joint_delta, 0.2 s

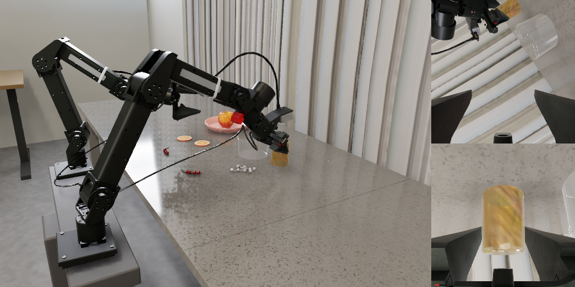R joints 11 120 95 -20 4 8, 560 -150 68, 69 6 -72, -5 100 4, 51. L joints -18 76 39 27 14 -60, 389 86 175, 85 -50 -16, 13 49 -86, 84. Camera -31 -1004 457, 38 86 -34, 91 -41 0

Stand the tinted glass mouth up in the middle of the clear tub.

R467455477498405549460 L531518495543586408500
